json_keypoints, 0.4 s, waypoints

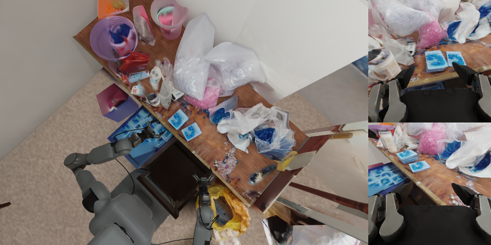R 521 -113 128, 65 58 -49, 69 -73 6, 96. L 522 289 150, 86 -14 -49, -14 -99 2, 90. Camera 504 63 1436, 11 10 -99, 70 -71 1
{"right": {"points": [442.4, -182.6, 187.2, 481.0, -71.3, 125.1, 560.3, -155.3, 131.5]}, "left": {"points": [418.8, 305.8, 208.8, 513.9, 235.1, 150.8, 529.8, 343.5, 148.2]}}

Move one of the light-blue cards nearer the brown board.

{"right": {"points": [545.8, -55.3, 166.8, 537.3, 50.6, 86.9, 640.2, 0.3, 91.4]}, "left": {"points": [497.8, 273.3, 195.5, 586.3, 213.3, 118.5, 592.4, 322.2, 117.8]}}
